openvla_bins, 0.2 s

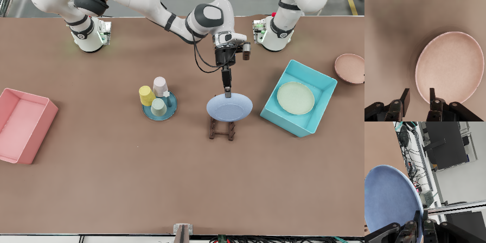R 173 -103 823, 6 100 -4, -27 -2 -96, 6. L 913 -213 1067, 10 2 99, 9 -100 1, 31. Camera 1032, -2 -34 -94

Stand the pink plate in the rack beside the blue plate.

128 128 130 128 128 128 0 129 128 130 128 128 128 92
